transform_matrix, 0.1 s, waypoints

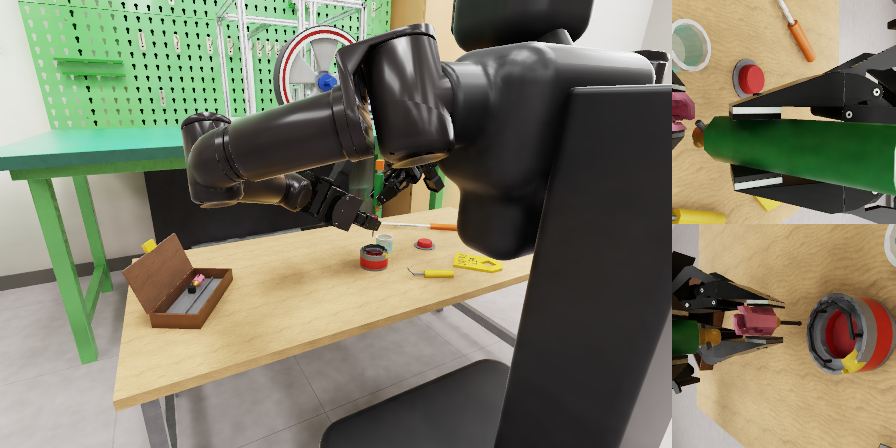R 408 -8 -115, -1 76 -65, -100 -1 -1, 22. L 421 4 -194, -6 -89 -46, -100 6 0, 22. Camera -348 493 120, 85 -42 -33, -44 -90 0
right matrix: 0.014 -1.000 -0.005 0.408 -0.654 -0.013 0.756 -0.008 -0.756 -0.007 -0.654 -0.115; gripper: 0.022
left matrix: -0.026 -0.998 -0.057 0.421 -0.460 0.062 -0.886 0.004 0.888 0.003 -0.461 -0.194; gripper: 0.022

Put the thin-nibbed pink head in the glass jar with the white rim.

right matrix: -0.097 -0.988 0.122 0.385 -0.648 0.156 0.746 -0.058 -0.756 -0.006 -0.655 -0.105; gripper: 0.009
left matrix: 0.169 -0.972 0.164 0.452 -0.649 -0.235 -0.724 -0.020 0.742 0.017 -0.670 -0.204; gripper: 0.008
